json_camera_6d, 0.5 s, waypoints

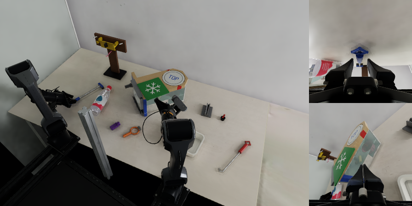R 60 9 1121, 0 -41 91, 64 70 32, 0. L -488 -20 1308, 54 8 84, -67 -56 48, 38. Camera 993, 0 -66 -75
{"right": {"position": [0.060, 0.009, 1.121], "rotation": [0.765, -0.588, -0.262, 0.644, 0.696, 0.316], "gripper": 0.000}, "left": {"position": [-0.488, -0.020, 1.308], "rotation": [-0.506, 0.826, 0.247, -0.674, -0.558, 0.484], "gripper": 0.038}}

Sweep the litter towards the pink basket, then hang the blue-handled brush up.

{"right": {"position": [0.060, 0.009, 1.121], "rotation": [0.767, -0.585, -0.263, 0.642, 0.699, 0.315], "gripper": 0.000}, "left": {"position": [-0.480, -0.018, 1.318], "rotation": [-0.506, 0.826, 0.248, -0.673, -0.558, 0.485], "gripper": 0.039}}
